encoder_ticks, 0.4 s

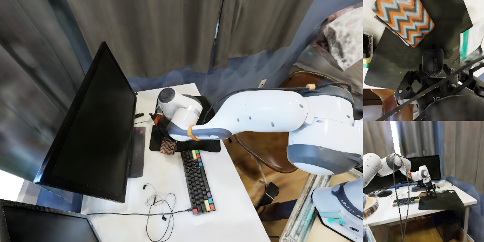R joints 32 61 -23 -67 2 128 119, 749 174 42, 12 -27 -96, 98 -11 15, 68. Camera 378 518 746, 43 -43 -79, -71 -71 0
2414,2739,1789,1287,2069,3499,3397,68

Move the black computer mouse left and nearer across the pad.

2421,2720,1792,1245,2080,3505,3421,29
